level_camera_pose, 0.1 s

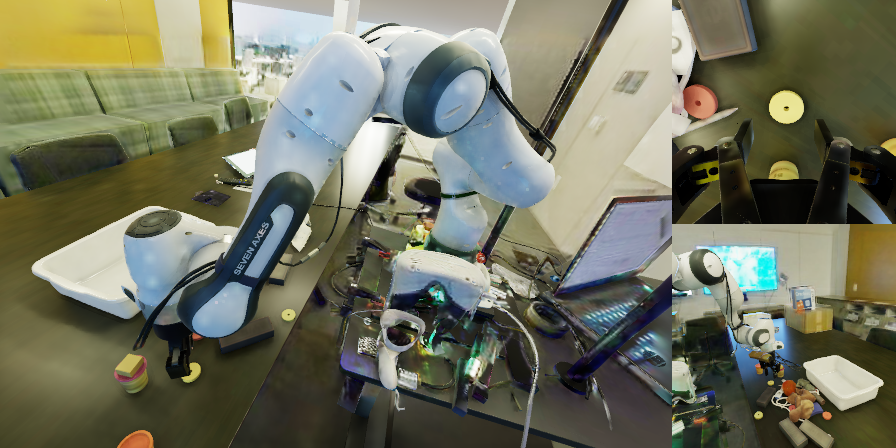R -228 578 327, -2 100 1, 31 2 -95, 58. Camera 634, 8 53 85, 99 -15 0
R443644332498600501531502405058

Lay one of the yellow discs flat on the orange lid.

R444646332500600500536500407058
